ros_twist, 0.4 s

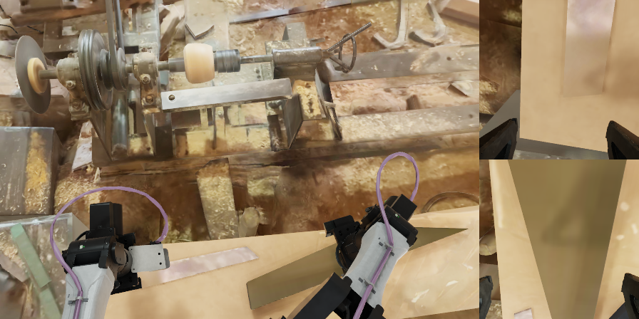R 180 -314 92, -2 18 -98, -97 -23 -3, 89. L 188 164 113, 4 5 -100, -99 -14 -5, 64. Camera 80 -78 1011, 36 -3 -93, -7 -100 0

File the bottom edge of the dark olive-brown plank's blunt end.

right_twist: {linear: {x: -0.003, y: 0.004, z: -0.005}, angular: {x: 0.00, y: 0.02, z: 0.00}}
right_gripper: {position: 0.090}
left_twist: {linear: {x: -0.003, y: -0.002, z: -0.004}, angular: {x: 0.00, y: 0.01, z: -0.02}}
left_gripper: {position: 0.064}
